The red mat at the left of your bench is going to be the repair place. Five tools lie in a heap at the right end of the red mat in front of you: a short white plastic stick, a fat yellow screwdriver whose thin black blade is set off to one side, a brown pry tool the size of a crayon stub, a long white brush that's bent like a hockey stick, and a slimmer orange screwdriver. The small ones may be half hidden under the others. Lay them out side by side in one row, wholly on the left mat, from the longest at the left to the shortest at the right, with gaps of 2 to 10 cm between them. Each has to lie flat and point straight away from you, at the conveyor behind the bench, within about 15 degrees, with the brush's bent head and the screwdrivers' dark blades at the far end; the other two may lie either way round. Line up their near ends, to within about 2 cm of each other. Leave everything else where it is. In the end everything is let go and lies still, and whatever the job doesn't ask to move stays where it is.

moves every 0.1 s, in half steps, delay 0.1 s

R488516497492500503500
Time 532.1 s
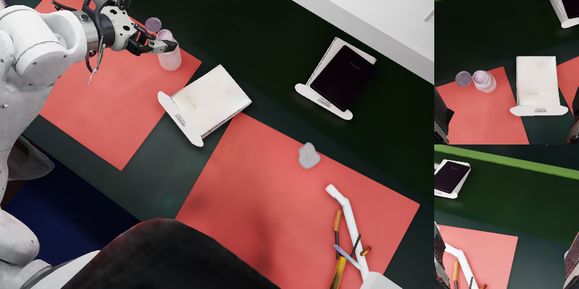C576 R616682252531529591595498468121e541705158 L475672350567554552561500421121e390684273

R474532495486500505500
R455554493476500508500
R441572491468500511500
R426584487461498514500
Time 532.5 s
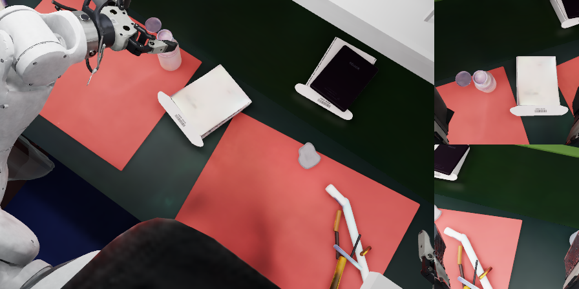C576 R610690250530543585595498467120e539705155 L475672350567554552561500421121e390684273

R418594486457498516500e503488460
R422588488460498517500e517484455
R425584486461496514500
R440568490468496511500
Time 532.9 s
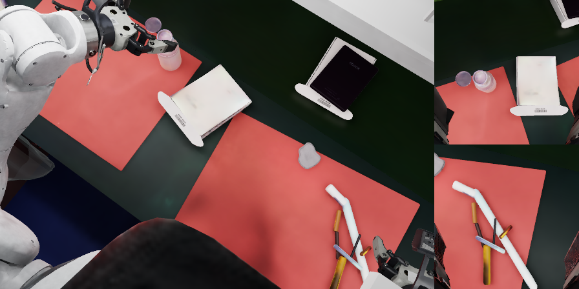C576 R595709246524569568595500467120e540703149 L475672350567554552561500421121e390684273

R449554495476498511500e533484478
R465540496483500507500e546478471
R475532493485498503500
R486516495492498503500
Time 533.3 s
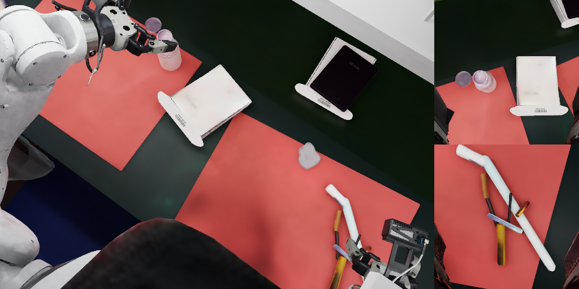C576 R586719245519580556595501468120e545700146 L475672350567554552561500421121e390684273

R496504501e512494493
Re511494492
hold
hold
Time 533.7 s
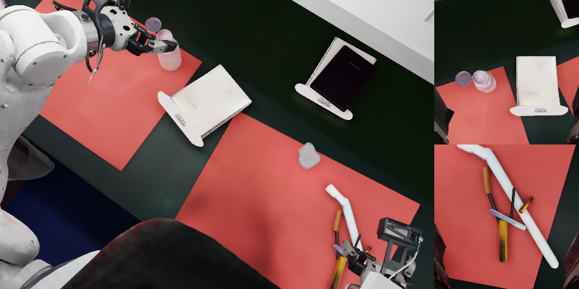C576 R585720245517582555595501468120e547700145 L475672350567554552561500421121e390684273

hold
R498506501497492500460
R496512501497484500460
R496518501494474499460e554468475
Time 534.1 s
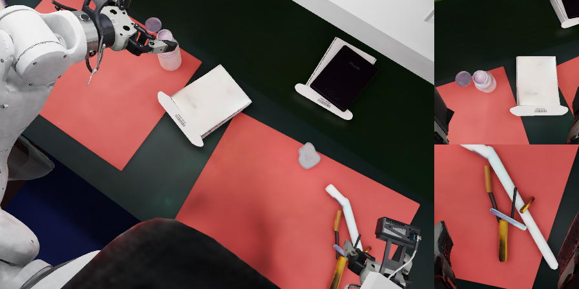C576 R584721245515582555596501472098e549699145 L475672350567554552561500421121e390684273

R494524499491468502460e573456471
R495534496487458499463
R493536500487452499478
R491536502486452498492e574454503
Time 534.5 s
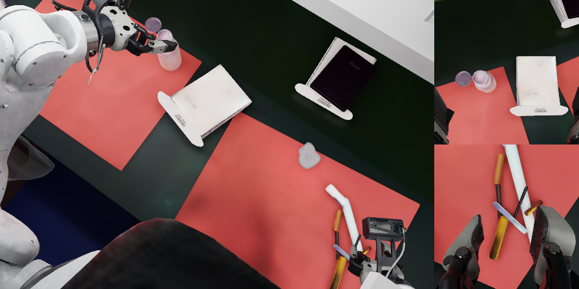C576 R581727245496586551600502505042e562691142 L475672350567554552561500421121e390684273

R492536503488452497500e579446509
R494538499486452495500
R493536500486454495500
R492532503489456496500e545472531
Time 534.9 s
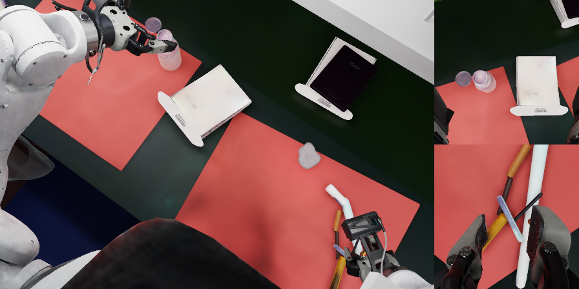C576 R579735246482590539592501540040e573684145 L475672350567554552561500421121e390684273

R495528504491460494500e546468528
R500522500492468493500
R497518502494474495500
R497514502495480496500
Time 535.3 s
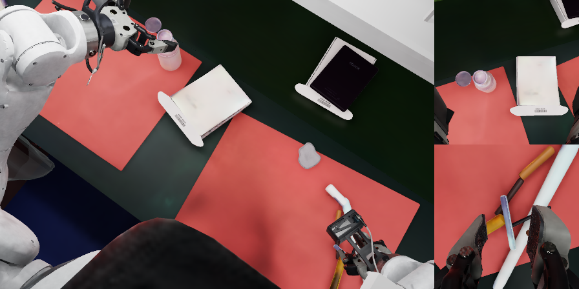C576 R578740246477593528579501561040e580680150 L475672350567554552561500421121e390684273

R494510505499486498500e525476514
R498504504500494500500e524474505
R508502497
hold
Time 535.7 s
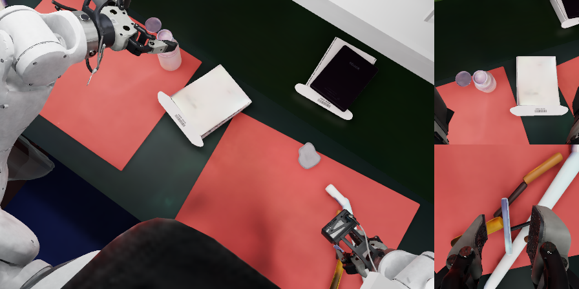C576 R577741247476593526575501566040e582678152 L475672350567554552561500421121e390684273

hold
hold
R500506497492498493481
R499512496486496488481
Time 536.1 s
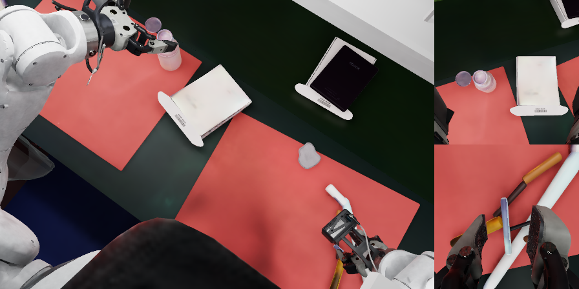C576 R578741246477594525575501566037e582678153 L475672350567554552561500421121e390684273

R494512502487496489489
R495512504486496488500e520486530
R497512502485496486500e523480535
R503508498488494487500
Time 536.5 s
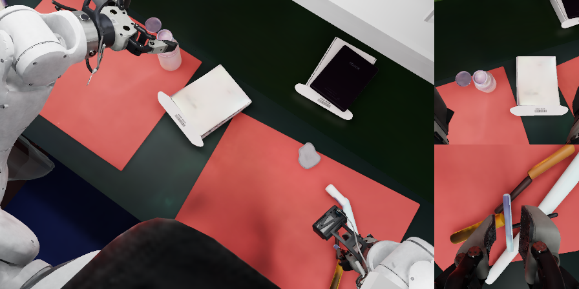C576 R577744245485598514574502568022e584679159 L475672350567554552561500421121e390684273

R500510500488496487500
R497514502488496487500
R494512505488496491500e512488533
R494512502491498492500e518480531
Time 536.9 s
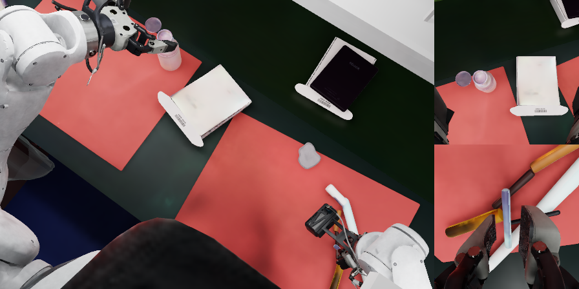C576 R577747245494600502572502569022e585678165 L475672350567554552561500421121e390684273

R503510500492496489500
R502512499491496492500
R497512502494498495500
R497512502496498495500e511484522
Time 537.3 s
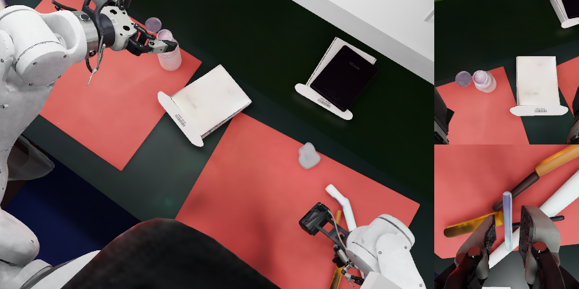C576 R578749244500600497571502570022e587676169 L475672350567554552561500421121e390684273

R497512502496498495500e513480521
R503510500
R503512500498500497500
R498512501
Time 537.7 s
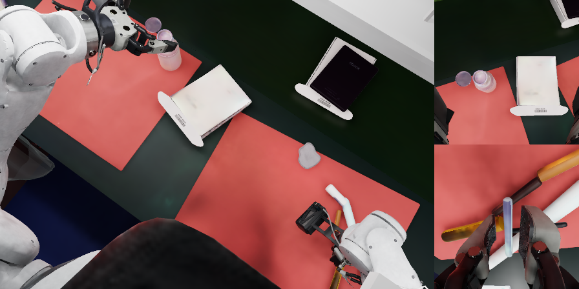C576 R578752244504600494571501571022e589674173 L475672350567554552561500421121e390684273

R495514504e512480516
R497516502e515474517
R507508500
R504508499
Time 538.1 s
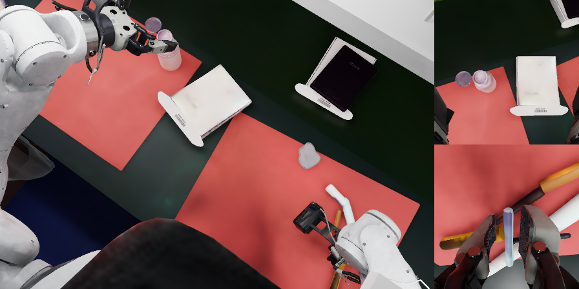C576 R577755245504600494570502571022e590671175 L475672350567554552561500421121e390684273

R500510500
R497508500e507488510
R496504501e507486510
R500500500
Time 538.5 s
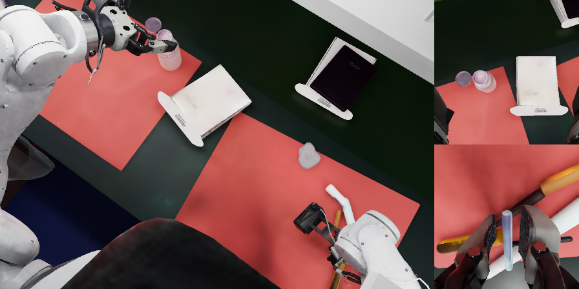C576 R578756244504600494571501571022e590671175 L475672350567554552561500421121e390684273

hold
hold
hold
hold
R500498500500500500477
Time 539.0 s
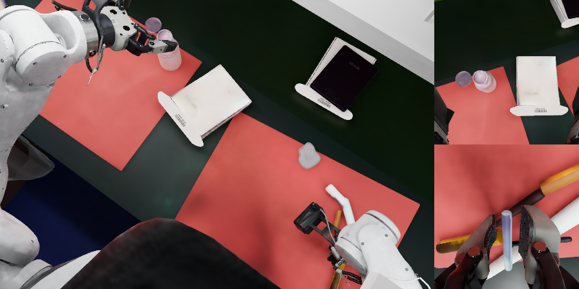C576 R578756244504600494571501571022e591670176 L475672350567554552561500421121e390684273

R500496500500500500477
R500500500500500500489
R502500499500500500491e504490505
R500482500500500500491e509480506
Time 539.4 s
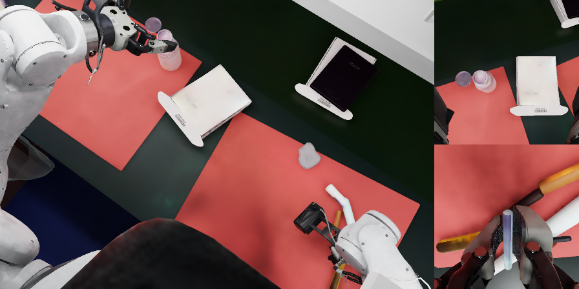C576 R578755245504600494571501571009e591669176 L475672350567554552561500421121e390684273

R500464500499500498491
R488442514502498499491
R471430524502494503491
R438436548508488507491e507476540
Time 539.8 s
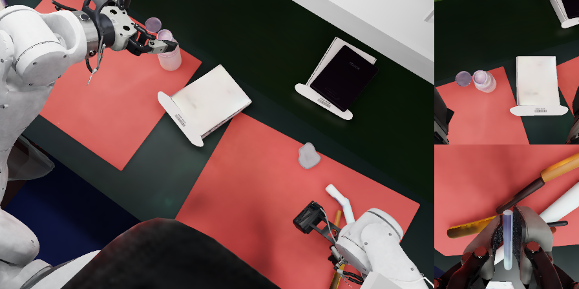C576 R575748245503600493570503571009e593666177 L475672350567554552561500421121e390684273

R410452566510484507491e500482564
R393470571509482508491
R391484571509482508491
R391494568509482508491
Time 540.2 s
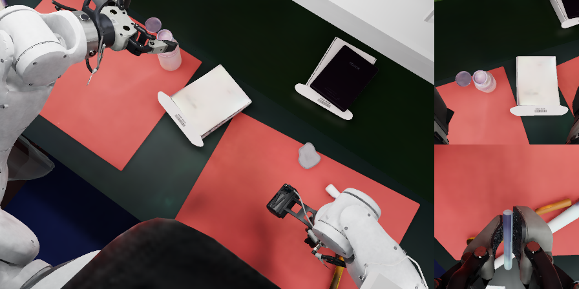C576 R557740257498600499563502578009e592664189 L475672350567554552561500421121e390684273

R389498569507482510491e467502584
R388500567508482511491e462494587
R392500570507482510491
R395510567506482508491
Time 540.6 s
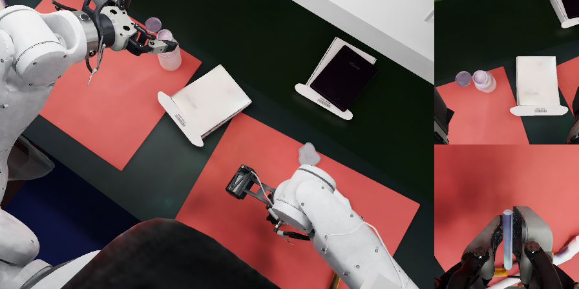C576 R535740271490599504552502585009e584665205 L475672350567554552561500421121e390684273

R393518567507482510491
R409536552504486509491e442510560
R425550540503488508491e444510549
R462558523501492502491
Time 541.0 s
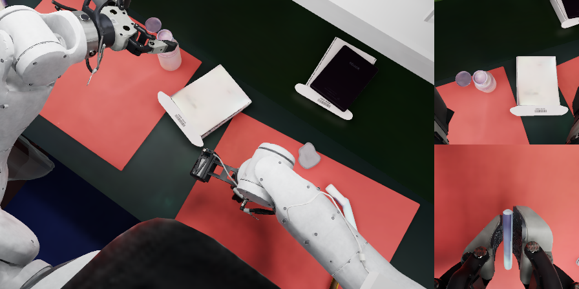C576 R514747284482598507542501591009e572669218 L475672350567554552561500421121e390684273

R480558510
R491546502
R492532499
R494514499
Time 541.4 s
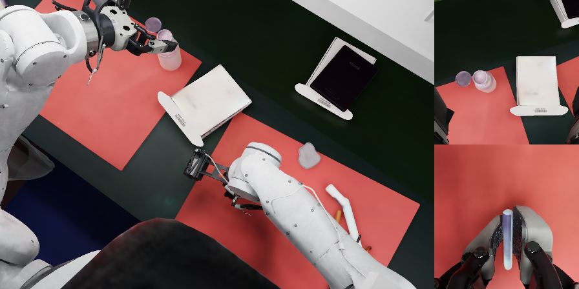C576 R512756285482598507541501591009e567671221 L475672350567554552561500421121e390684273

R496504501
R496498501
R496498501
R496498501
R497498502
R497498502
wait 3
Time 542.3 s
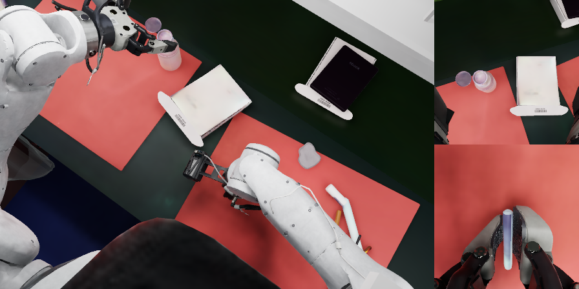C576 R512757285482598506540502591009e567672221 L475672350567554552561500421121e390684273

R498500501501500502523 L500500500500500500460
R500500500500500500523 L500500500500500500460
R500500497500500500518 L500500500500500500460
L500500500500500500460
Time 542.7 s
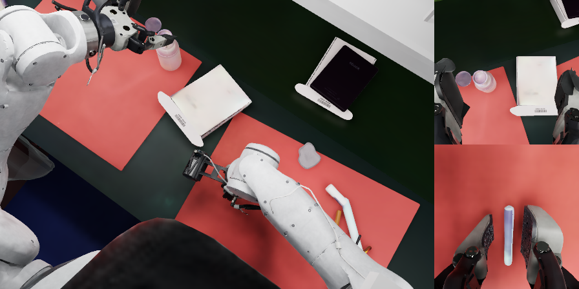C576 R511757285482598507540501592030e567672221 L475672350567554552561500421077e390684273

L500500500500500500463
L500500500500500500477
L500500500500500500492
hold
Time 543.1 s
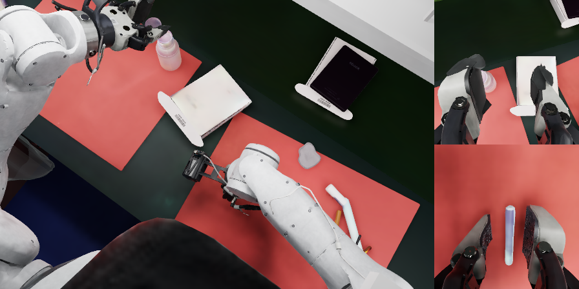C576 R511757285482598507540501592031e567672220 L475672350567554552561500421041e390684273

hold
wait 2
R500482500 L508512487498506504500
R500462500 L517526473495512506500
R517436493500510500500 L528546454491520512500e470472510
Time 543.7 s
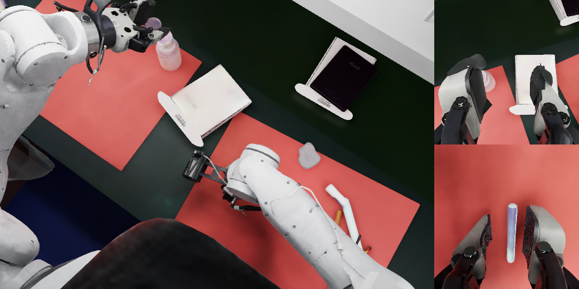C576 R511755285481598506540502592031e568671220 L476673349567555549559500419041e389683273

R533424481500520500500 L536558441490526517500e463460517
R558438460502536499500 L541574430488532524500
R574454443500548497500 L548580420486536525500
R582474429497550500500 L551582418489536526500e498466541
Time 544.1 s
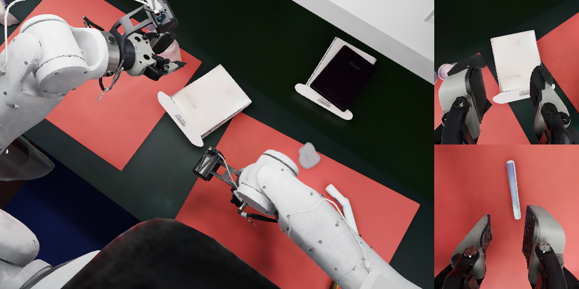C576 R520742279484598510559501581031e578667212 L484686336567567531542500409041e385678276

R581484431498550501500e560480416 L553580416492538526500e506464548
R581494428497552500500e553476416 L548582417494538529500
R583498431498550497500 L549582419494538529500
R582500429498550497500 L555578417495538526500e559504543
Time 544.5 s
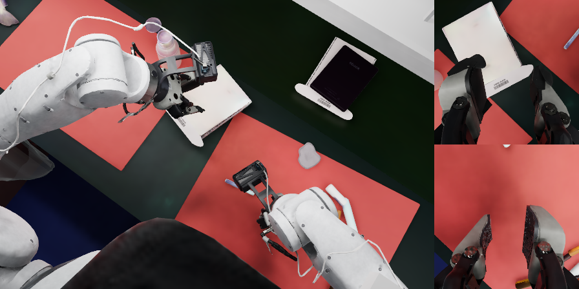C576 R537739264489598514585502552031e589664195 L494703319557581509516500401041e390674284

R581500428497552500500 L555578417497538527500e566502543
R579500429498552501500 L551580420503538528500
R582500429497552500500 L553580416502538526500
R579502429497552500500 L553580416502536526500e592512524
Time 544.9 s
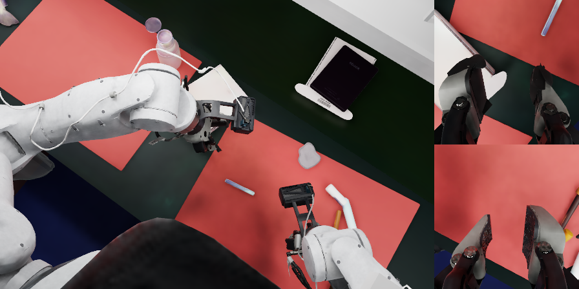C576 R556739248497599515599501511031e595660173 L506722300538592494485500401041e407677292

R579504432498552501500 L551580420505536526500e594504523
R573510437498546501500 L541576435507532522500
R569514442497542500500 L536572441506526518500
R551524455497532500500 L525566459505518514500e555496507
